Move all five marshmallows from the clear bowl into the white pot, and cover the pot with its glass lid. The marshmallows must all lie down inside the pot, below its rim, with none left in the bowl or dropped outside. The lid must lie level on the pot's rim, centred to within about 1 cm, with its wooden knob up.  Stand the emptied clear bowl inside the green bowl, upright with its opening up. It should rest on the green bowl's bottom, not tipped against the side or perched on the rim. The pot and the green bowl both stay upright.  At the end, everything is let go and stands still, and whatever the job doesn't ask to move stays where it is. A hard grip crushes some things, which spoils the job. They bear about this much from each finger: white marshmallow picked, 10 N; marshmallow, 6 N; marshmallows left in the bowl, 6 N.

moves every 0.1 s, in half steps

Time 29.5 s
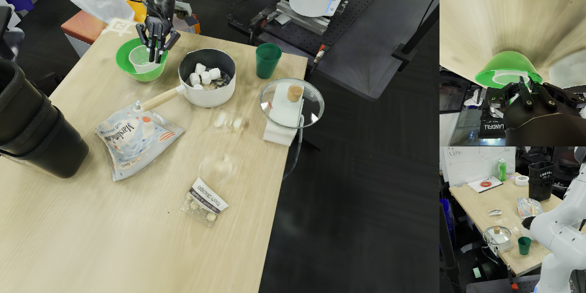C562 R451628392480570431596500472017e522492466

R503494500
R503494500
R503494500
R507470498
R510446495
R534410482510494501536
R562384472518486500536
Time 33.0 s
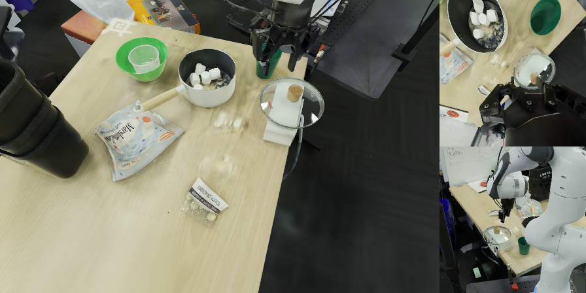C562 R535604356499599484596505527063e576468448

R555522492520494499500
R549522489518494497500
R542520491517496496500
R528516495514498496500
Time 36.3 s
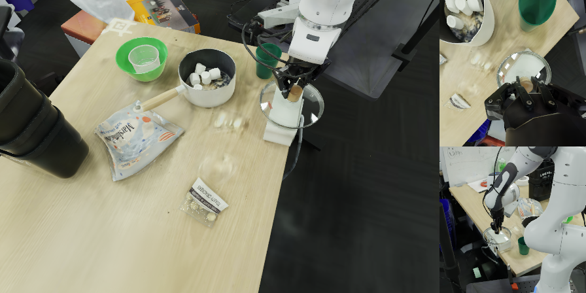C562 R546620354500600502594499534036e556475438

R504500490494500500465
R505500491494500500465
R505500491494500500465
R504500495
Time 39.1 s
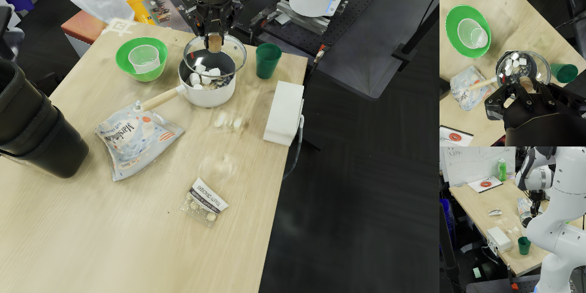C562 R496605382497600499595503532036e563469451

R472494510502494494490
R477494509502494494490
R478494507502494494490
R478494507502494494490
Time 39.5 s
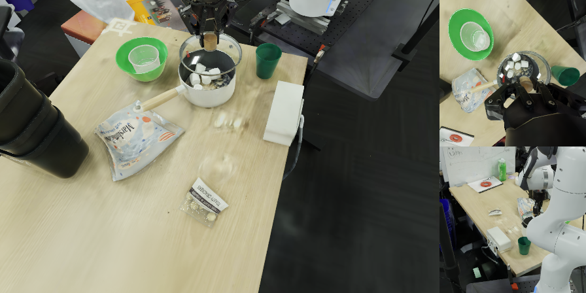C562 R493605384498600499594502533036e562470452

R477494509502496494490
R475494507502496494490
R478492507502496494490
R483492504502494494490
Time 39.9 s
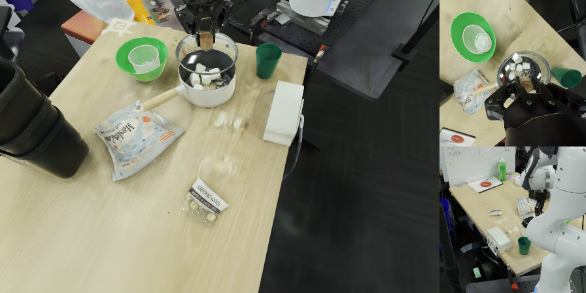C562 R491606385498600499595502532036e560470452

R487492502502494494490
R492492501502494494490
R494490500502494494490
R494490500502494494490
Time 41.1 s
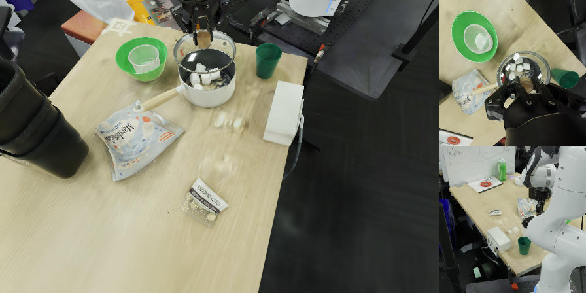C562 R489605385501600500594499535036e558471452

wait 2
R505510488
R507520474
R508530470
R505538467
R498538475
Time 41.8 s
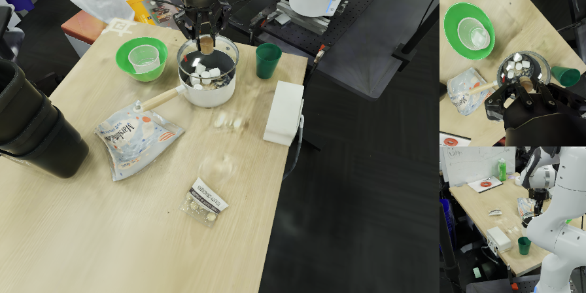C562 R491608383503600500594497535036e555472451

R494536482
R492532488500500506490
R489530491499500507490
R488522492499500507490
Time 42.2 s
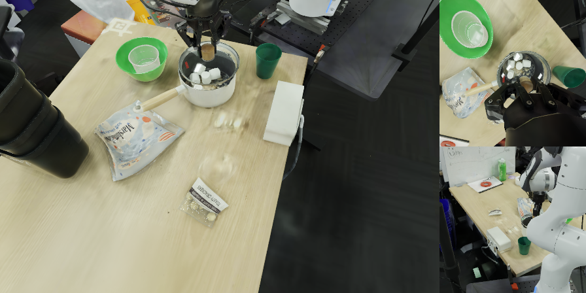C562 R491612382503600500594497535036e551473451

R490514494499500507490
R491510495500502506490
R492506493502502507490
R492504493502500507515
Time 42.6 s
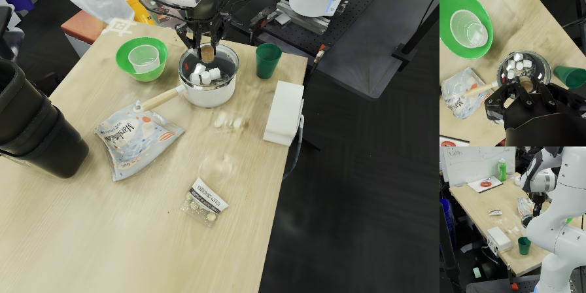C562 R491613381503600500594497535036e550474451

R492506493500500506515
R494506495499500504515
R497506497500500503508
R499506502
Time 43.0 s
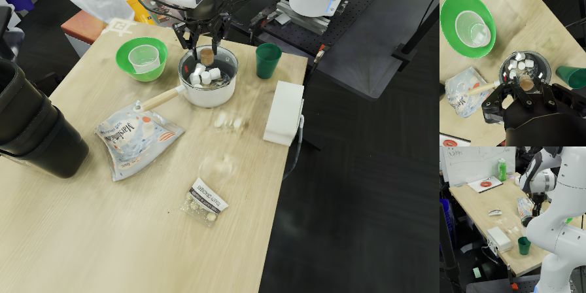C562 R490612380500600500594500535051e550474450

R502506501
R502504501
hold
hold
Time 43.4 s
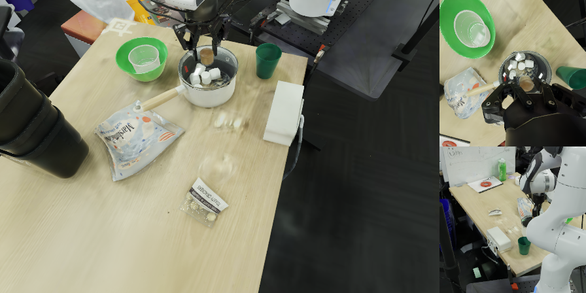C562 R490613381500600500594500535051e550474450

hold
hold
R502478501500500500521
R502456501500500500521
R502418501500500500536
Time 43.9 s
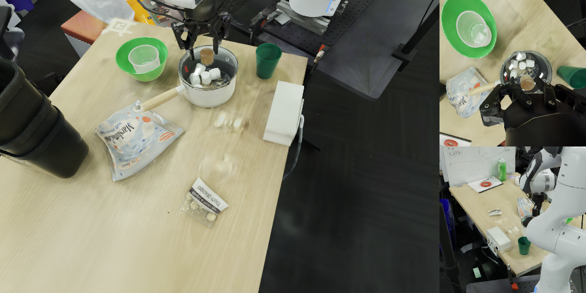C562 R489612380500600500594501534066e551474450

R506386505501500498527
R511376509501500498518
R514378512501498498510
R518416516
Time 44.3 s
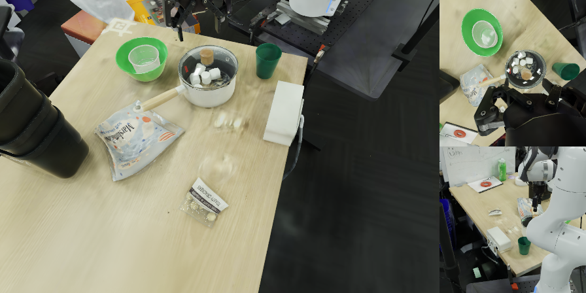C562 R488596379498600499594502534089e561470451

R519450514
R519478514
R519494511501498493500
R519498511501498493500
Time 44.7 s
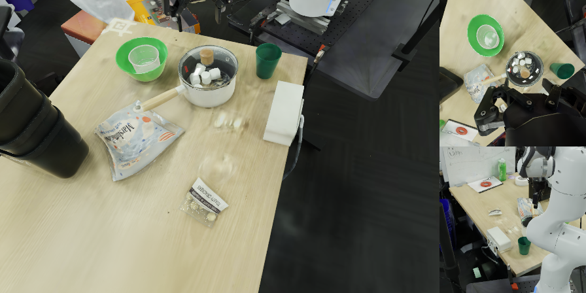C562 R488592380498600500594502534089e565469452

R518498510500498494500
R515496507
R510496506
R508494507
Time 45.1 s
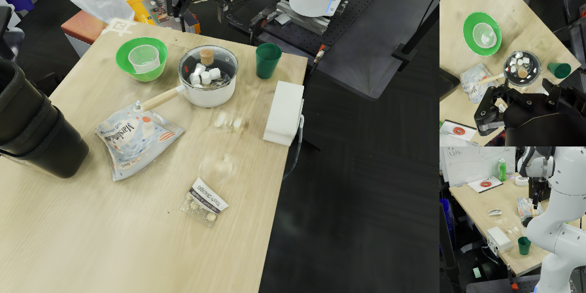C562 R490593380500600500594500535089e566469452

R503496505
R502496504
hold
hold
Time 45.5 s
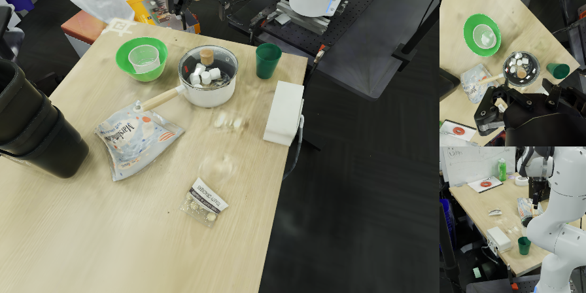C562 R490592381500600500594500535089e567469452

hold
hold
hold
hold
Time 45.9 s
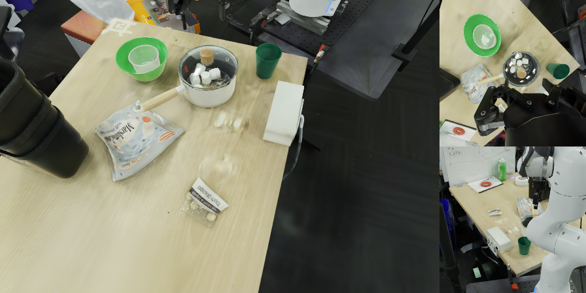C562 R490592381500600500594500535089e567469452

hold
hold
hold
hold
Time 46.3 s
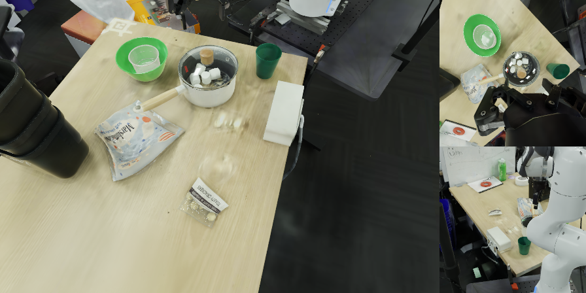C562 R490592381500600500594500535089e567469452

hold
hold
hold
hold
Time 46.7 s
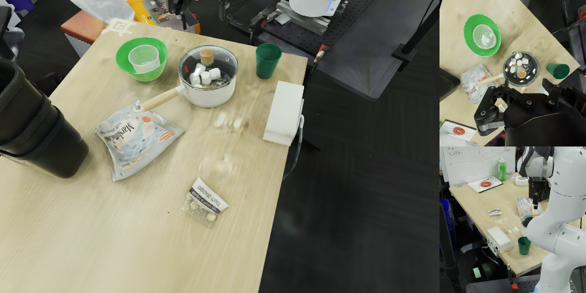C562 R490592381500600500594500535089e567469452

done
